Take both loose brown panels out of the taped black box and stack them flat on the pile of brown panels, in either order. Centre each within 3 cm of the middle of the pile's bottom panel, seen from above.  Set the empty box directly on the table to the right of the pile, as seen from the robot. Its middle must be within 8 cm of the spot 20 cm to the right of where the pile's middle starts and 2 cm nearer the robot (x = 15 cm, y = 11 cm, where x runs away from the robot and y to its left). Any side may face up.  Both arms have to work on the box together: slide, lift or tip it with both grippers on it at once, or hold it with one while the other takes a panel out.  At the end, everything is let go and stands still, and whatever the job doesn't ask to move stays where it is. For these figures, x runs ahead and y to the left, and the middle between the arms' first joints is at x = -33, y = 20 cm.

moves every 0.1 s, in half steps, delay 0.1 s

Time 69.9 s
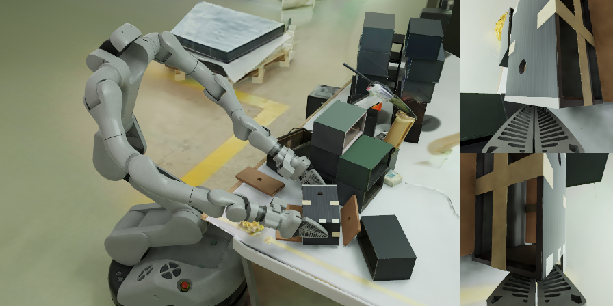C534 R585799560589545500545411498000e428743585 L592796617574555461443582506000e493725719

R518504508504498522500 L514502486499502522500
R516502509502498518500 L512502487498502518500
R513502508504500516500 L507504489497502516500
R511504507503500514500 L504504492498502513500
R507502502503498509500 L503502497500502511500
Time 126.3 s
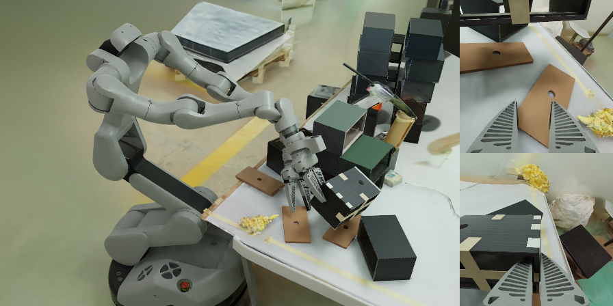C534 R581767572547573450437487423011e462702629 L568806607512571431414474457065e494720713

L495502510500506500500
L497500510500506500500
L497500510501506497500
L498500511501506497500
L495500510499506498500
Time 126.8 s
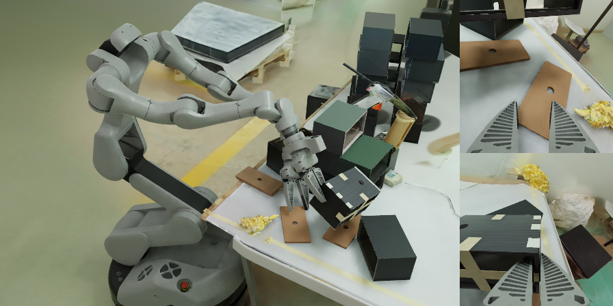C534 R581767572547573450437487423011e462702629 L565806608508571431412473462065e495719715

L501500508
L504500505e504492501
L503500503
L508496504
L507496502
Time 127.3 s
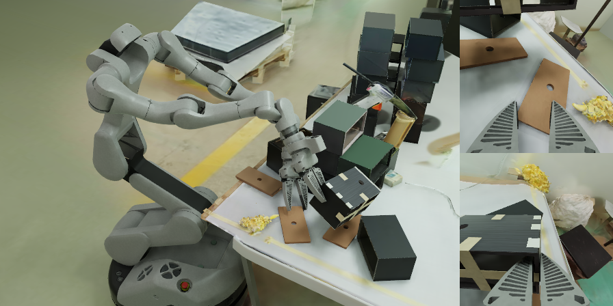C534 R581767572547573450437487423011e462702629 L565807609507571430411474463065e495719716

L504496501
L504498501
hold
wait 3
L502496499
L503492501
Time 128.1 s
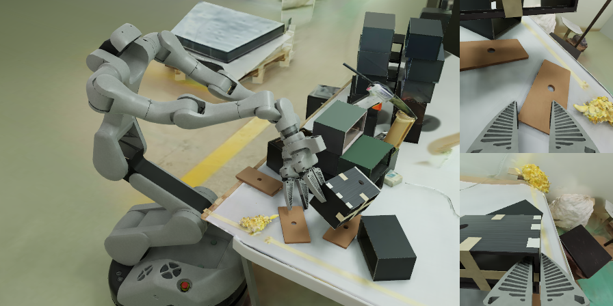C534 R581767572547573450437487423011e462702629 L565806609508571430411474463065e495718716

L500484500502504499509
L496480499503506497509
L492486496503514490516
L484500497505520483512
L485502495504522482517
